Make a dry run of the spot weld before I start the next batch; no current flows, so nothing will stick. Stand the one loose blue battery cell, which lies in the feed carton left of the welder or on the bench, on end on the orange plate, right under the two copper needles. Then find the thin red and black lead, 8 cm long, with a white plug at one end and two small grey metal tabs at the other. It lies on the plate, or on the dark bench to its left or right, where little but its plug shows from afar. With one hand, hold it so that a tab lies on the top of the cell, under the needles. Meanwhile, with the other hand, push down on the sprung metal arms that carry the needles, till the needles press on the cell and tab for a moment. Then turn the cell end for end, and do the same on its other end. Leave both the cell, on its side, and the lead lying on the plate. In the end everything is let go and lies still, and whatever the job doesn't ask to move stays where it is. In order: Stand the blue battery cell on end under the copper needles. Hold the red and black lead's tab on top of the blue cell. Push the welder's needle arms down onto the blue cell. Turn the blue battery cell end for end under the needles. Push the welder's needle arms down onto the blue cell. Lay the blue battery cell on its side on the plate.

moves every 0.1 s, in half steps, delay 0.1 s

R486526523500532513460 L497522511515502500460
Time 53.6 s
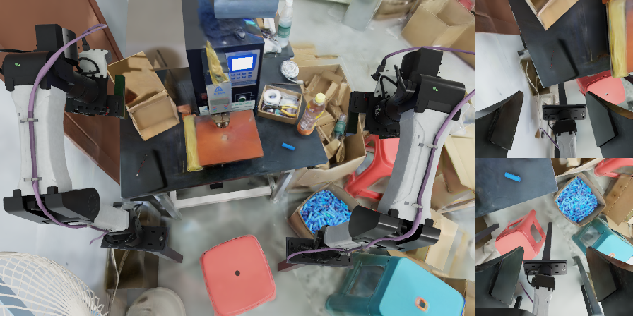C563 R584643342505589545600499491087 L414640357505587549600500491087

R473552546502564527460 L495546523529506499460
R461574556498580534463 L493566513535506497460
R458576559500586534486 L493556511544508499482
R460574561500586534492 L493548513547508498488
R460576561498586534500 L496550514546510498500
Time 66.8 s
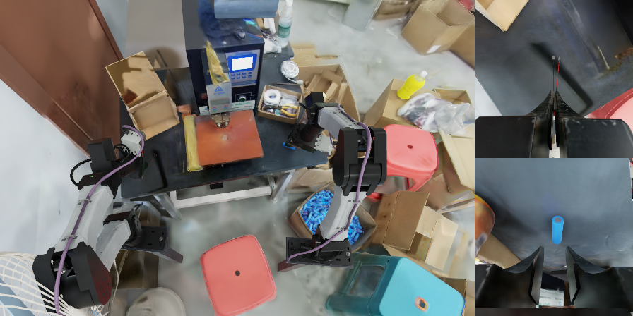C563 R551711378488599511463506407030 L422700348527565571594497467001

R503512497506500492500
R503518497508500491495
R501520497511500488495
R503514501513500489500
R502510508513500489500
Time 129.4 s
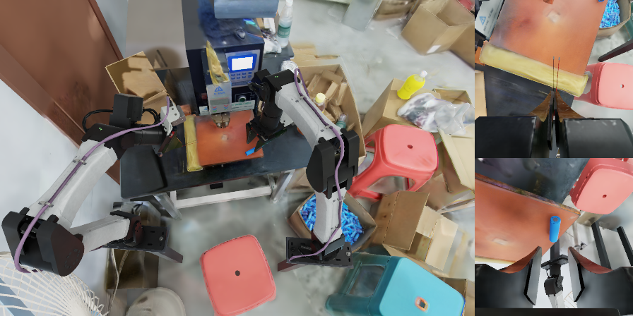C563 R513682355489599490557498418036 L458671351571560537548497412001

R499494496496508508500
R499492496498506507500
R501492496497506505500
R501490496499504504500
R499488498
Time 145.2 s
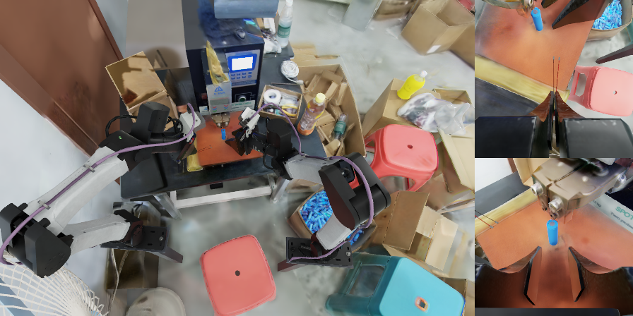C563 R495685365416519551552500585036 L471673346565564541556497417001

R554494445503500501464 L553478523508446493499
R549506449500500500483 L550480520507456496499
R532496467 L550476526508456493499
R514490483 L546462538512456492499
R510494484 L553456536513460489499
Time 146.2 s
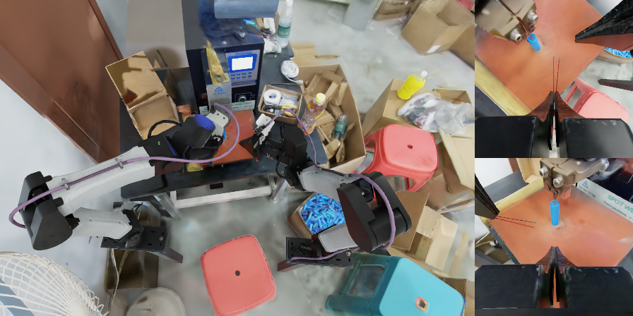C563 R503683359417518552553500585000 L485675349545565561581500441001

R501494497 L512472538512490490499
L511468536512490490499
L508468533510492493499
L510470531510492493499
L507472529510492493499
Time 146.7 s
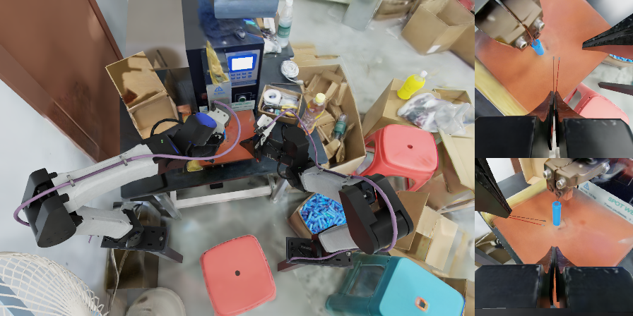C563 R503682358416517552552500585000 L486676351543565563582499443001

L506472527510492493499
L506472525508492493499
L507472523508494493499
L509474520508494493499
L510472520508494493499
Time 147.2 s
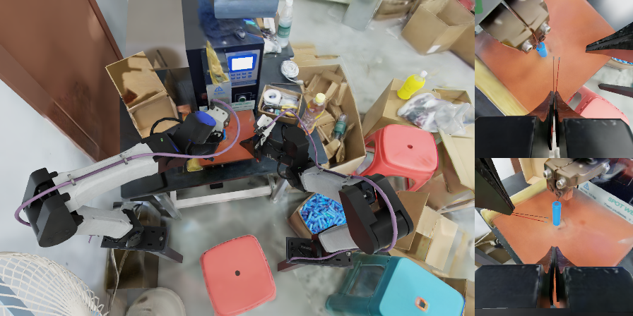C563 R504682358416517552552499585000 L485675353543564563583499445001

L510472518508494493499
L510472518508494493499
L509476516509496495499
L506484513507498496499
L504492507
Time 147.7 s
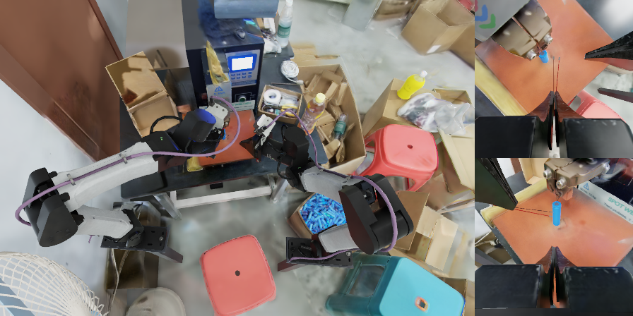C563 R504682358416517552552499585000 L486673354543562566584499446001

L501498502
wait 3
L496502501498498501499
L495500504
L492500507
L490502507498496501499
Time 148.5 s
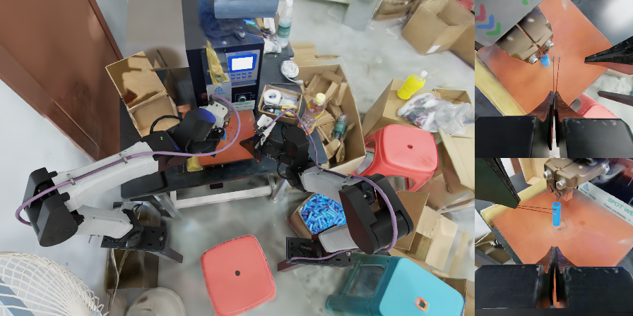C563 R503682358416517552552499585000 L486672355543560567585499447001

L490502507
L491502505499498503499
L491502505
L491504505499498503499
L490504503
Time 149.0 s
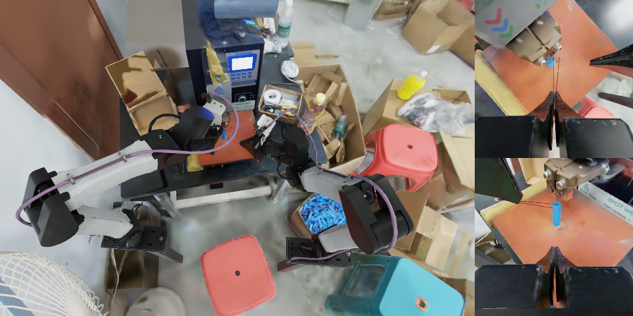C563 R503682358416517552552499585000 L485672357542560568586499449001

L492504502
L494504502
L494504502499498503499
L494506500
L494508500
L496510499
L495512497
L495512497
L495512497
L495512497
L495512497
L495512497
L495512497
L495512497
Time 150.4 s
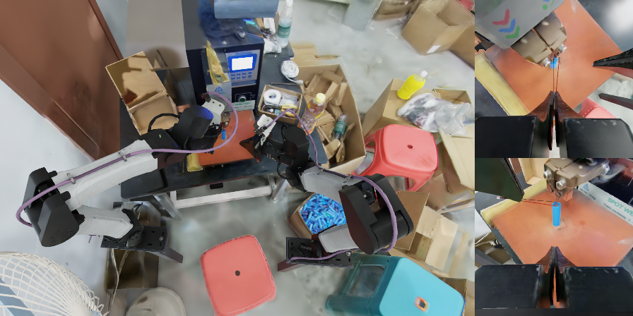C563 R503682358416517552552499585000 L484672358541560569587499450001

L497508497
hold
hold
hold
R499478509495490504500
R500456519490478509500
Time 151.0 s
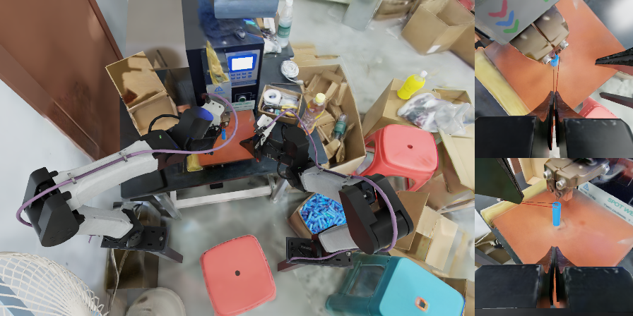C563 R504682358416517552552499585000 L484673357540561569587500450001

R496438526485466513500
R488438523481456514500
R483464507471450513500
R483482499464448511500
R485480498462448512500
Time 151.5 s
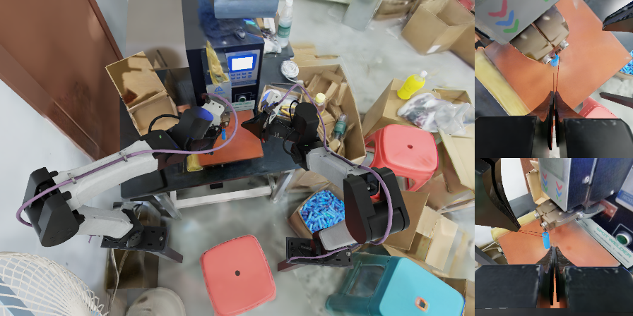C563 R504667367408508538538502592000 L484673357540561569587500450001

R485470500462448512500
R489462504464448511500
R493458504462448512500
R480484496464450507500
R467510487471452503500
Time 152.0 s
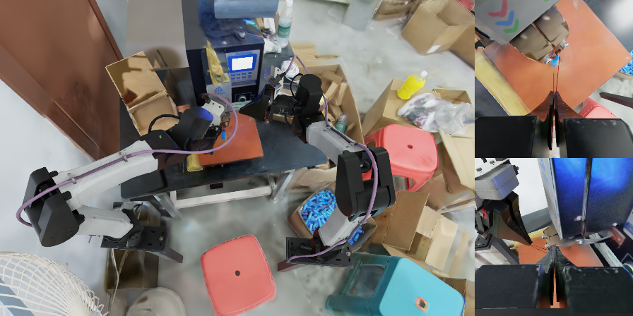C563 R502655371401501512512514598000 L484673357540561569587500450001

R457526482477456499500
R457528484482460497500
R459524483486464496500
R469526487489472497500
R476534491486480496500
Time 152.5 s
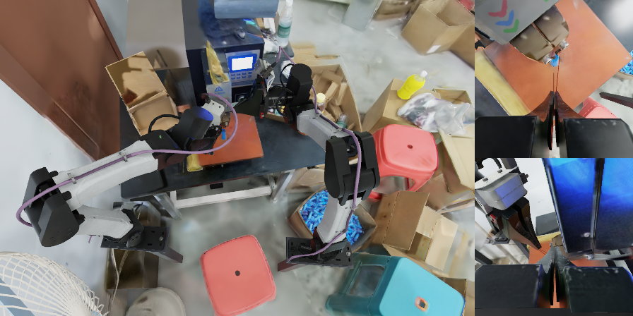C563 R497655371400500491491519598000 L484673357540561569587500450001

R481540493484484497500
R482540497484488497500
R484538501486490496500
R485536500488492495500
R487532500489492497500
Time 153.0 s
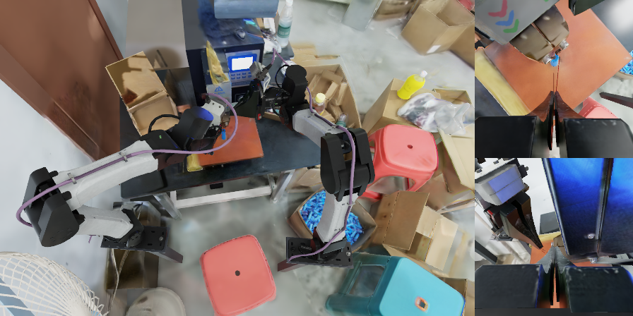C563 R495658370401500486487521597000 L484673357540561569587500450001

R489530499486494496500
R489530499486494496500
R489530497486494496500
R489530497486494496500
R491526499486494496500
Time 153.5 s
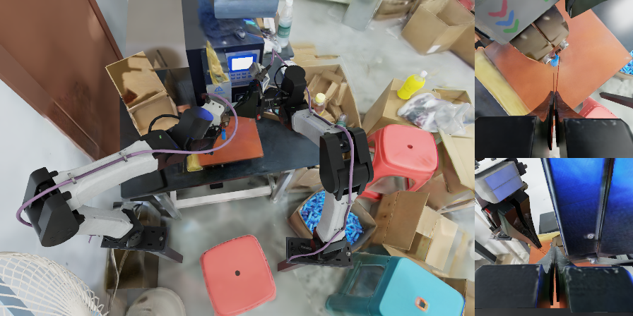C563 R494659370401500485486520597000 L484673357540561569587500450001

R496516499489496497500
R499504498493498498500
hold
hold
hold
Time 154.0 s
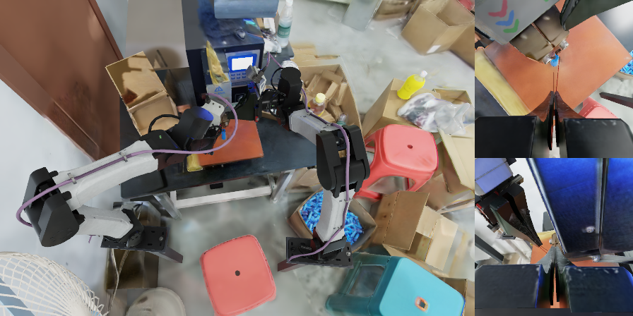C563 R493662370401501483484526595000 L484673357540561569587500450001

hold
R500504500
R500510500
R500532500495500497500
R501554497486500496500
R501574497479500494500
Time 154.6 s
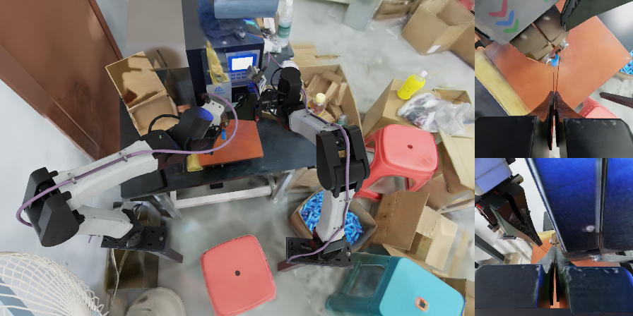C563 R494662370401501483484527595000 L484673357540561569587500450001

R503584495472502492500
R503588495470502491500
R504600492465504488500
R504608492460504487500
R506614492458504486500
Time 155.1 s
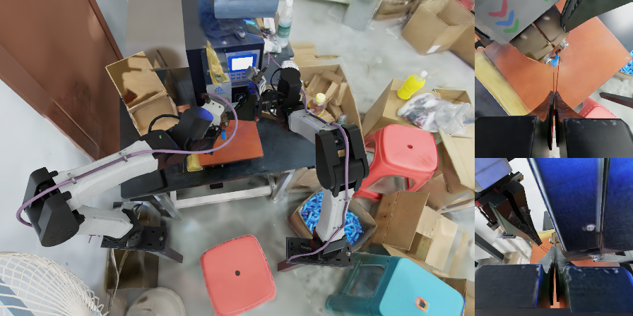C563 R493663370402501482483526595000 L484673357540561569587500450001

R505620490453504485500
R505624490452504486500
R505622490452504486500
R507624487451506484500
R507624487451506484500
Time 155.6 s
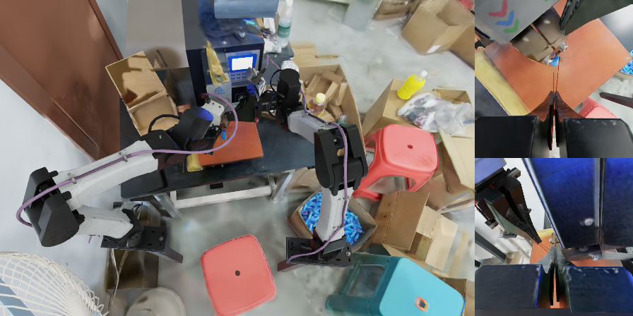C563 R493664370402501482483528594000 L484673357540561569587500450001

R506626486451506484500
R507630483448504483500
R507630483448504483500
R507630483448504483500
R507630483447506483500
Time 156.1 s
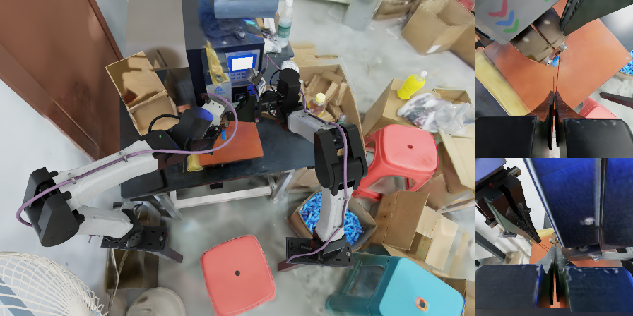C563 R493665370402501481482527595000 L484673357540561569587500450001

R507630483447506483500
R507630483447506483500
R507628483447506483500
R507628483447506483500
R508628485447506483500
R505598488460506487500
R504568492472504492500
R504570492472504492500
R503540495484504495500
R501512497497504499500
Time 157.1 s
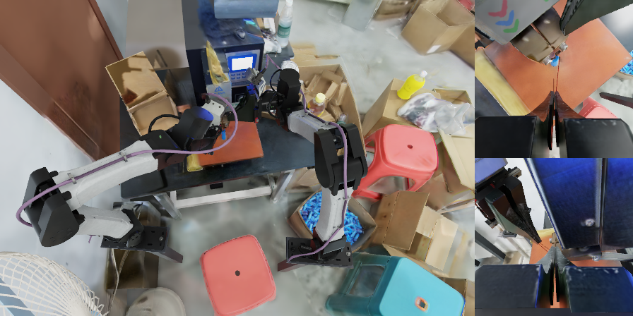C563 R494664370402501481482527595000 L484673357540561569587500450001

R501514497
R501492497497504499500
R500474500500504500500
R508466500
R516460499
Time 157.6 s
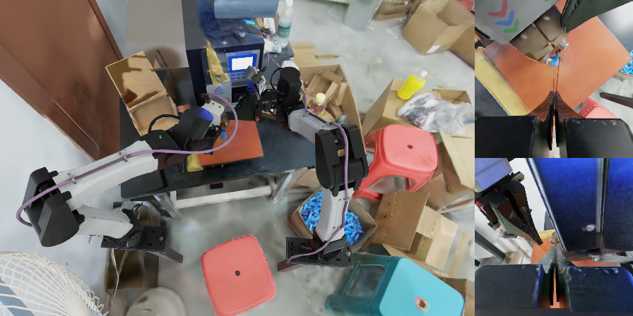C563 R494663370402501481482527595000 L484673357540561569587500450001

R533460498503514501500 L500496500
R547460496504526501500 L500494500
R561464493506536500500 L500490500
R566476498506544500500 L500488500
R543508497514548498538 L500488500
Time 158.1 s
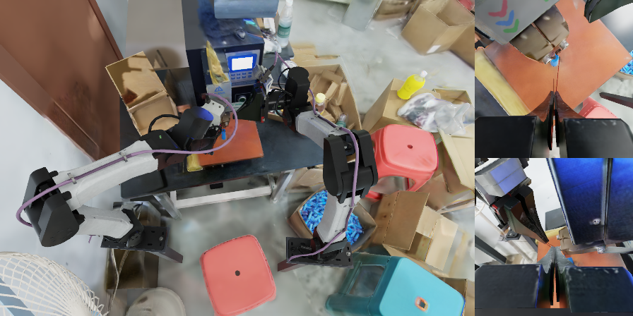C563 R499659368401501489490529595000 L484673357540561569587500450001

R521536493521552493538 L500488500
R504554492528554489527 L500488500
R498556494533556485500 L501488502
R492556494537556484500 L501488502
R493556498541558485500 L503486503
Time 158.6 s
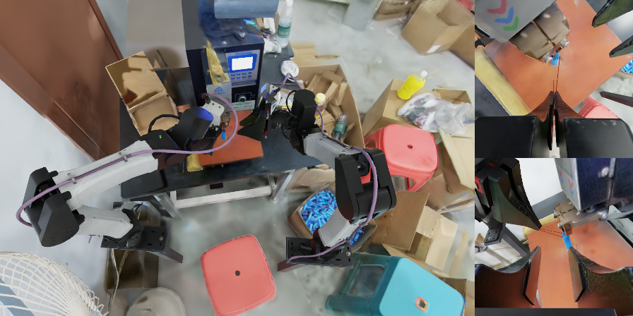C563 R502670362402508516517524595038 L483673357539562568587500450001

R502526512537546491500 L503488503
R506516519539544492500 L501494502
R507502523540542494500
R509506514538540494500
R506492511532530496500
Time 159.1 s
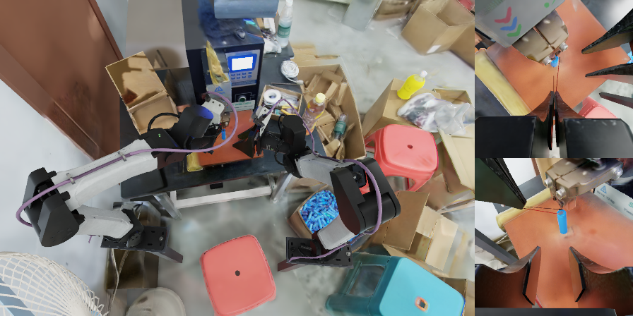C563 R499683359409517538540512591038 L484672357540561569587500450001

R505478523532524501500
R501470531528518504500
R496474526525512505500
R493482523520510504500
R493488523516508503500
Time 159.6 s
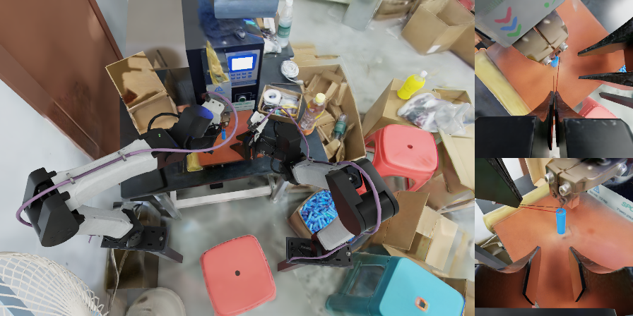C563 R497685360413516546547505588038 L484672357540561569587500450001

R491486524516508503500
R489480526518506505500
R491474526518506505500
R495472523518506505500
R498470520518506505500
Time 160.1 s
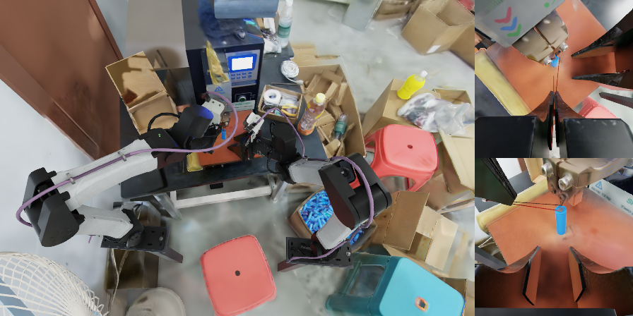C563 R495688362413517546547505588038 L484672357540561569587500450001

R500470519518506505500
R502472518518506505500
R502472518518506505500
R500474515516506505500
R501480510512504505500
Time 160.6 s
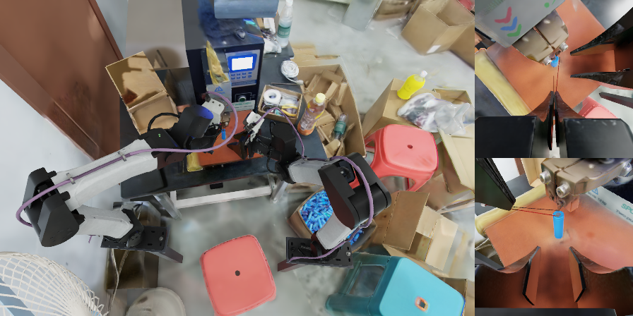C563 R495686363413515548549502587038 L484672358540561569587500450001

R500488506507502502500
hold
hold
hold
R501504497
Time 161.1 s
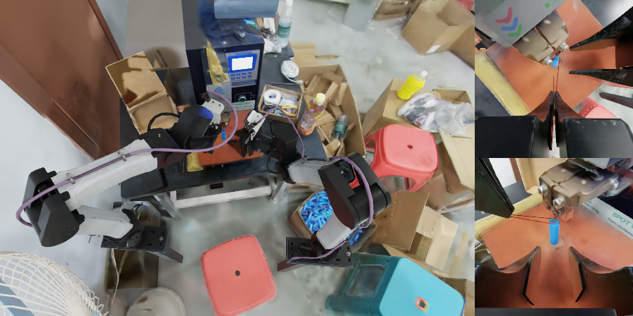C563 R495684364414511550550498587038 L484672358540561569587500450001

hold
hold
R499504498
R501504497
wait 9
R489506506
R480508510
R473508513
R477500514
R480492517
R482490516
R478492517
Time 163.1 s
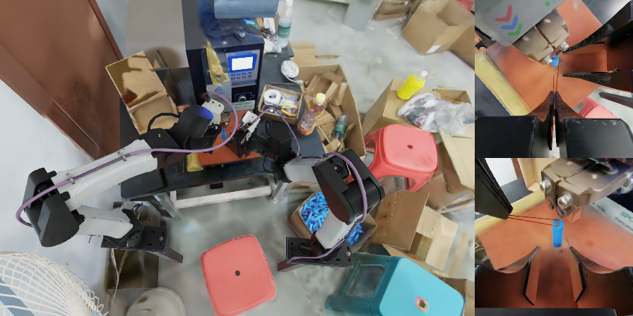C563 R492687365414513549549499587038 L484672357540561569587500450001

R478492517
R478494517
R482492516
R487490512
R490488509
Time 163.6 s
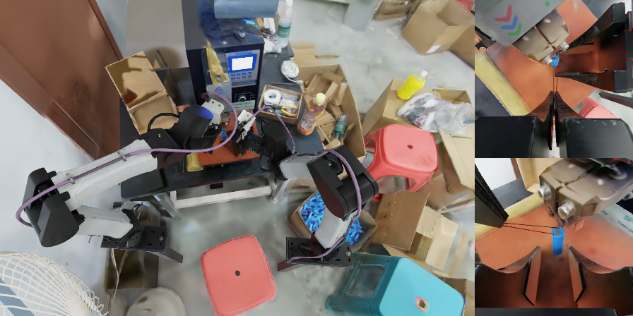C563 R489688367414514549549499587038 L484672357540561569587500450001

R492488509
R492488509
R492488509
R494488508
R495492506
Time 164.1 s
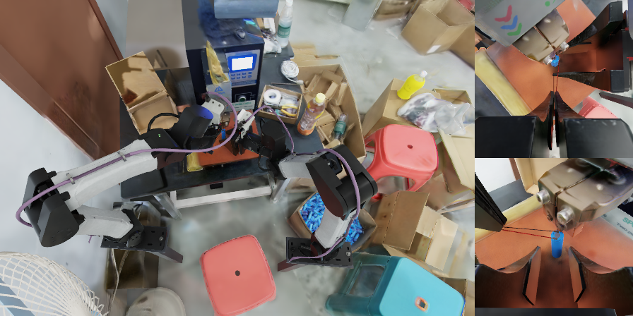C563 R488687367414513549549499587038 L484672357540561569587500450001

R499494503
hold
hold
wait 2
R500496500501500502462
R500498500501500502462
